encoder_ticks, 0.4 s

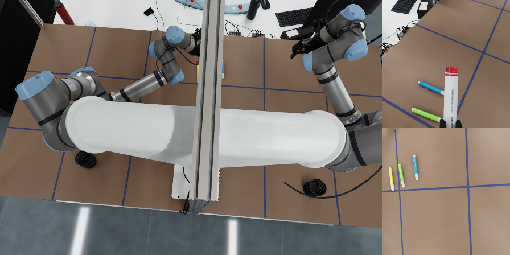R joints 84 -63 120 -139 150 14, 508 -445 464, -3 29 -96, -8 -96 -29, 87. L joints -47 -141 -86 -118 -120 -13, 607 -2 307, 24 -49 -84, -89 -45 0, 15. Camera -243 18 1522, 33 2 -94, 7 -100 0
3007,1330,3419,470,3759,2202,87,1513,449,1065,710,678,1897,15

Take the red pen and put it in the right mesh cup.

2988,1470,3387,426,3787,2252,87,1499,392,1089,570,620,1894,0
